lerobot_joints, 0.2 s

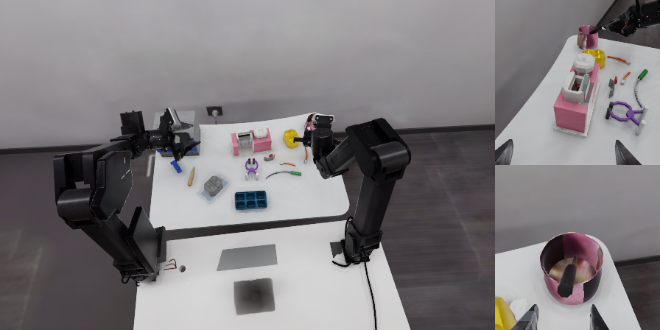R joints 12 111 33 51 21 9, 429 -284 96, 87 -19 -46, -21 -98 2, 35. L joints 1 100 55 -1 61 45, 389 152 206, 31 -88 -35, -94 -33 0, 67. Camera -115 12 931, 46 -3 -89, -10 -100 -2
{"right_j1.pos": 11.9, "right_j2.pos": 111.1, "right_j3.pos": 33.0, "right_j4.pos": 51.0, "right_j5.pos": 21.3, "right_j6.pos": 9.2, "right_grip.pos": 39, "left_j1.pos": 0.8, "left_j2.pos": 100.2, "left_j3.pos": 55.4, "left_j4.pos": -1.2, "left_j5.pos": 61.4, "left_j6.pos": 45.0, "left_grip.pos": 76}

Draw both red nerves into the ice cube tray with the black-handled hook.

{"right_j1.pos": 10.2, "right_j2.pos": 116.5, "right_j3.pos": 37.4, "right_j4.pos": 52.7, "right_j5.pos": 19.1, "right_j6.pos": 7.6, "right_grip.pos": 39, "left_j1.pos": 0.8, "left_j2.pos": 100.2, "left_j3.pos": 55.4, "left_j4.pos": -1.2, "left_j5.pos": 61.4, "left_j6.pos": 45.0, "left_grip.pos": 77}
